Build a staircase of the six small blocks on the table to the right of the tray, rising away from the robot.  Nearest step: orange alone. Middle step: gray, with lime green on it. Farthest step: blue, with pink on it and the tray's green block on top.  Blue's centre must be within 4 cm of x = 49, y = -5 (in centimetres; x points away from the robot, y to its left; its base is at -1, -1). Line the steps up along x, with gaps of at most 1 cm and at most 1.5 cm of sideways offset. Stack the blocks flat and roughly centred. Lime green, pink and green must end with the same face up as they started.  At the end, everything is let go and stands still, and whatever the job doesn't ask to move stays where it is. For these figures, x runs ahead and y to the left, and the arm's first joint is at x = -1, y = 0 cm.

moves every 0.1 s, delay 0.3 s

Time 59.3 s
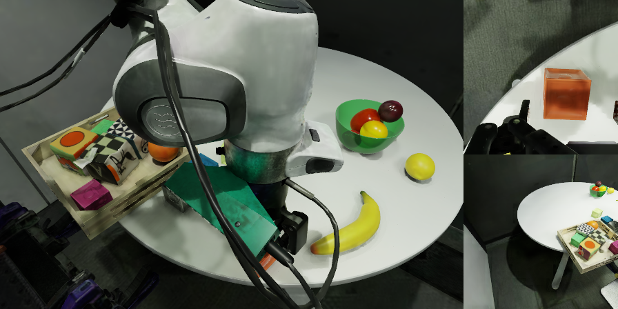C543 R504607312500600499429501570087e427457301

R503504500
R502502499
hold
hold
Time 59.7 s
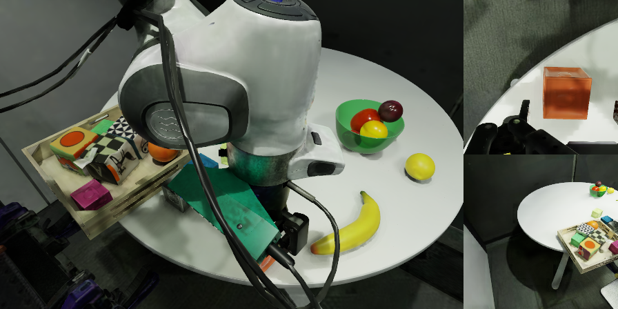C543 R504608313499600500429500571087e428457301

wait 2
R499508501
R499517502500501499500
R499524501
R501529499
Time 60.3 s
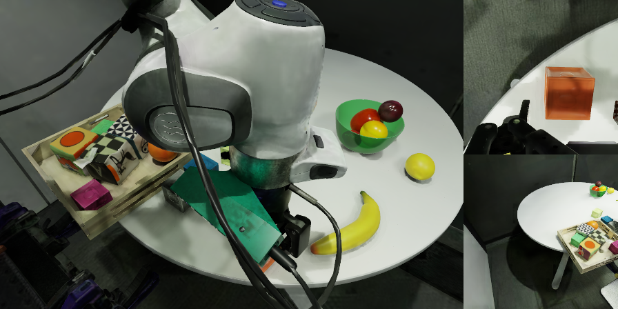C543 R505609312499600500429499571087e429458301

R503526498
R505521498
R506513499
R506507499
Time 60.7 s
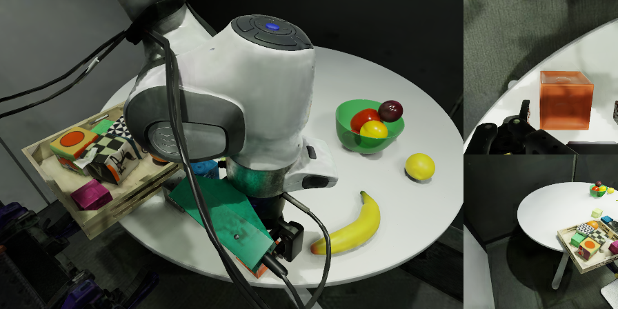C543 R503614313498600501430498572087e431460303

R505502499
R504501499
R503500499500500498460
R503500499500500498460
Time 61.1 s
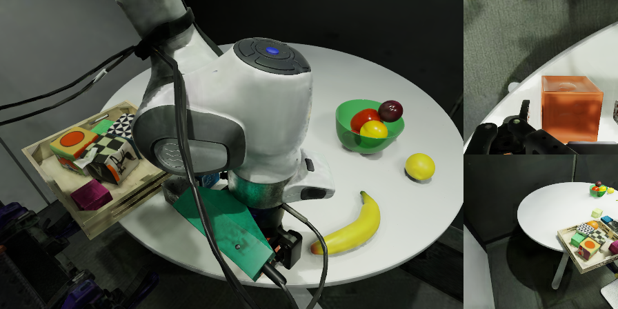C543 R503619313498600500430499572087e434463304

R502501499500500499460
R500501499500500499460
R500501499500500500460
R499501499500500500460
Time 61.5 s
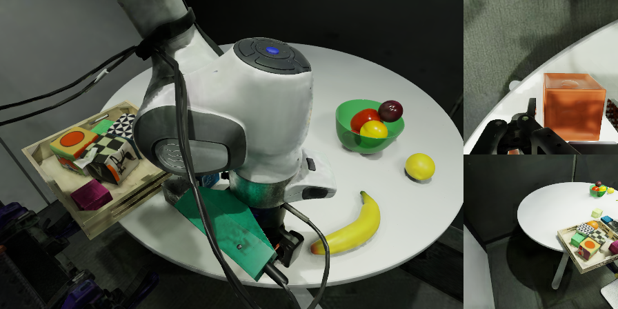C543 R504619313499600500430499572070e434464304

R499500499500500500460
R499500499500500500460
R499500499500500500460
hold
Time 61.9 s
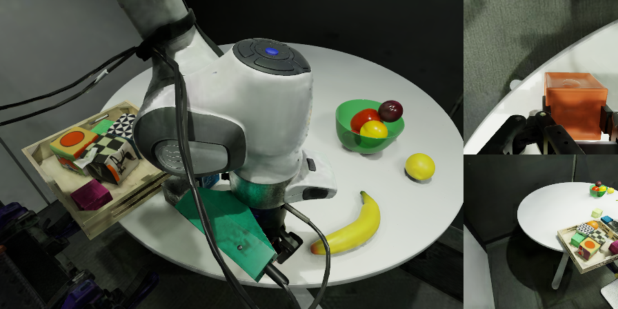C543 R505619313500600500430500572049e434464304

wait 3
R491493497
R483485495
R469480494499499500490
R457475494500498500490
R450471496500497500490
R445473499500496500490
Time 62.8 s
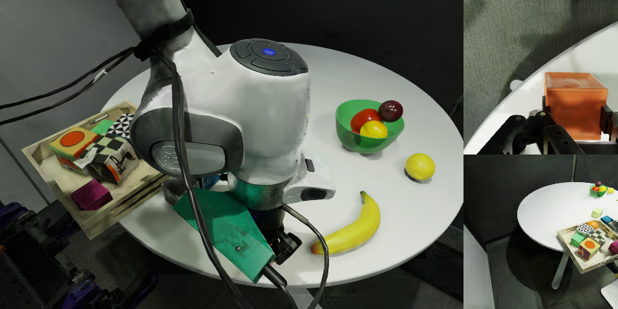C543 R503618312500600500430500572049e433463303

R443476501500496500490
R442481502500496500490
R455485502
R457486508500498499490
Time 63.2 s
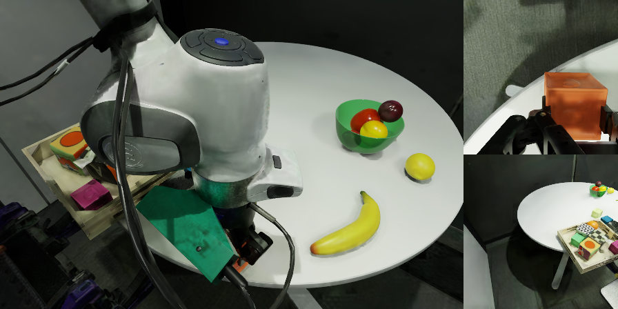C543 R492615311499600500429499570049e427457301

R457487514500498499490
R453488520500498499490
R461489518
R463489523501498500490
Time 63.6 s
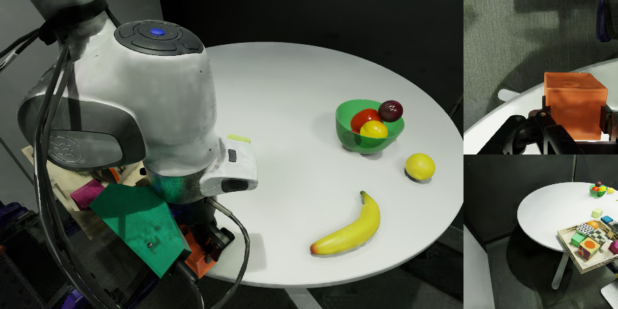C543 R479613312499600500426500567049e421453300

R464489527
R463489532501498500490
R470489526
R476494528
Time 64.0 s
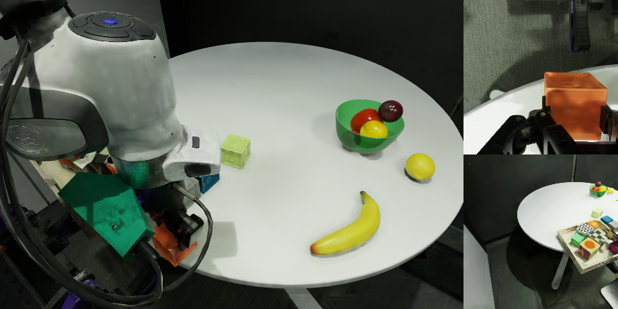C543 R468613317499600499424500565049e416451301

R482498528501500499490
R486501528
R488504526500500499490
R491505521
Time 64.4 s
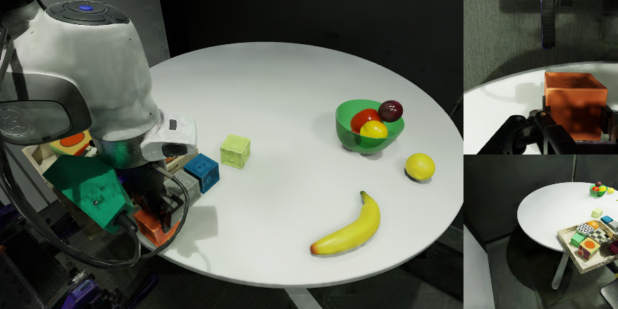C543 R461612325499600500422500563049e412450302

R497508517
R502509513
R505510511
R506510510
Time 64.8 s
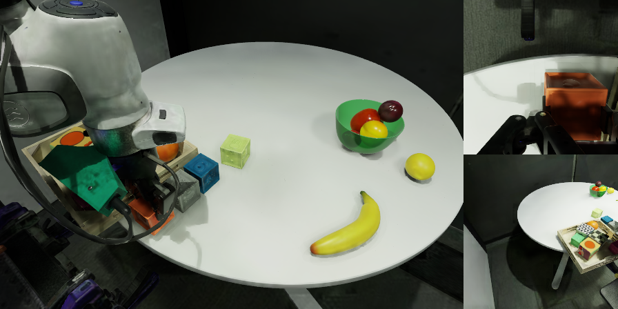C543 R457613331500600500421500561049e411450304

R506510510
R507510510
R507509509
R506507507
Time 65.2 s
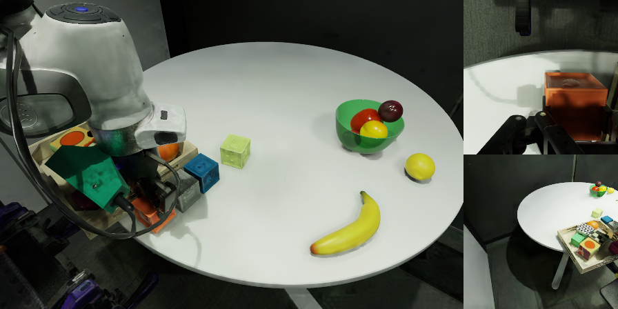C543 R457615333500600500421500561049e412452307

R505504505
R504502504
R503500504
R503500505
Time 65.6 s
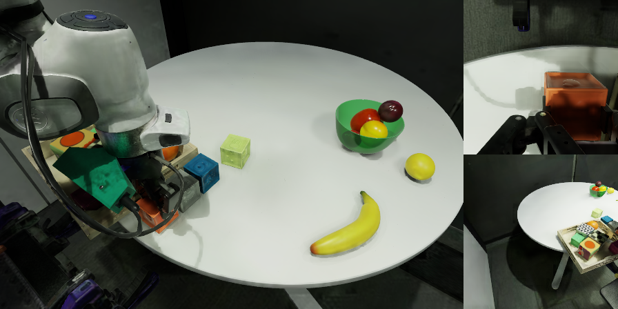C543 R458618335500600500421500561049e414454309

R503500505
R502500504
R501500502
hold
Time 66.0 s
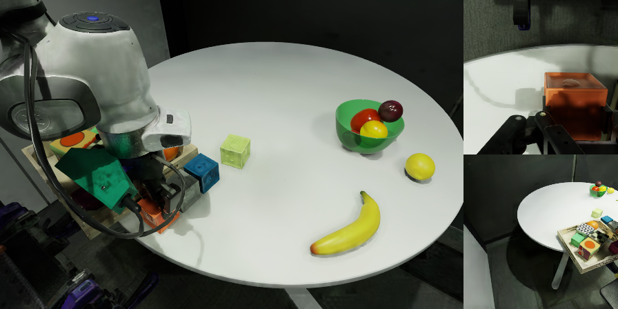C543 R459618335500600500421501561049e415454310

hold
hold
hold
hold
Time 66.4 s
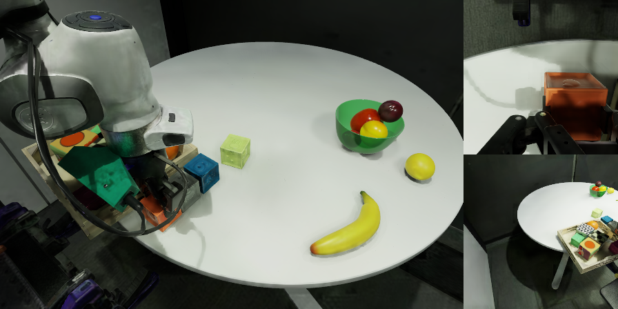C543 R459618336501600500422501562049e415455310

hold
hold
hold
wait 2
R500499500500500500531
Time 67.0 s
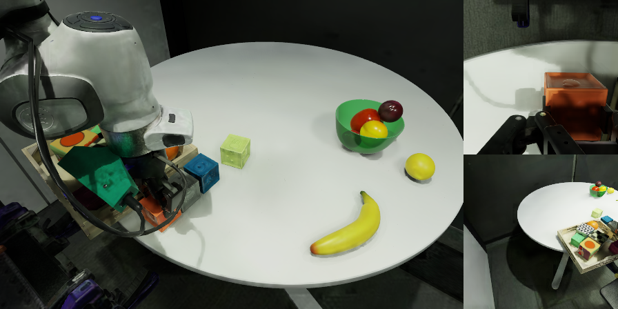C543 R459618336500600500422500563049e415455310

R500499500500500500531
R500499500500500500531
R500499500500500500524
R500499500500500500516
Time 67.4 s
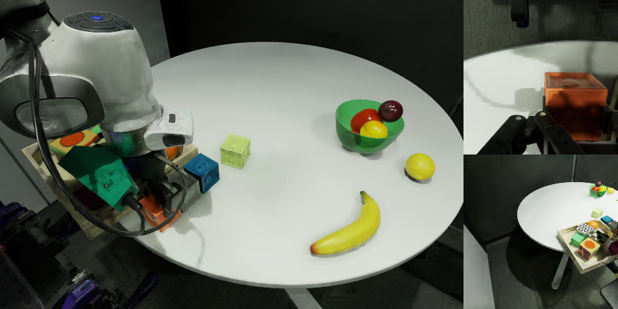C543 R459618336500600500422500563052e415455310

R500499500500500500508
hold
hold
hold
